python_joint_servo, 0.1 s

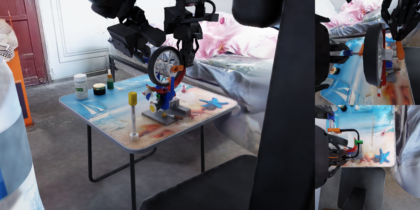R joints -92 -18 111 -113 77 -68 17, 293 -49 204, -1 1 -100, -100 3 1, 5. L joints -80 39 -111 -101 -33 -9 -31, 458 10 200, 26 -49 -83, 2 86 -51, 19. Camera -349 657 461, 69 -61 -40, -66 -75 0
right.servo_j([-1.609, -0.319, 1.938, -1.973, 1.343, -1.192, 0.292])
right.gripper.move(0.005)
left.servo_j([-1.393, 0.682, -1.932, -1.756, -0.568, -0.161, -0.548])
left.gripper.move(0.019)

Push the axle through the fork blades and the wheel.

right.gripper.move(0.000)
left.servo_j([-1.391, 0.691, -1.935, -1.775, -0.573, -0.150, -0.555])
left.gripper.move(0.000)
